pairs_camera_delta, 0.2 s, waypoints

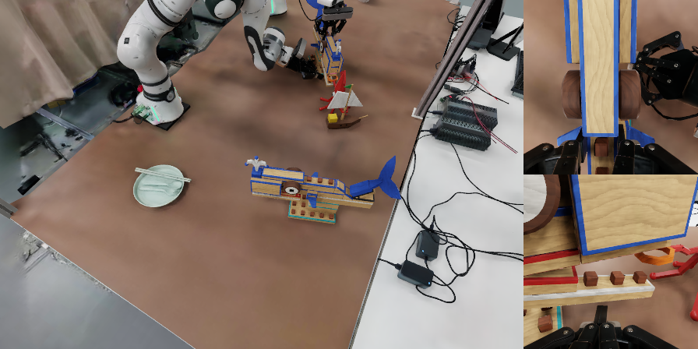R 280 -469 1373, 90 41 18, -25 80 -55, 0. L 301 -619 1313, 2 57 82, -100 9 -4, 32. Camera 901, -1 -57 -82

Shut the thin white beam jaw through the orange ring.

R: position x=+22 y=+10 z=+14 rotation rx=+0.4 ry=-1.2 rz=+0.9 grip=+1 | L: grip=-32
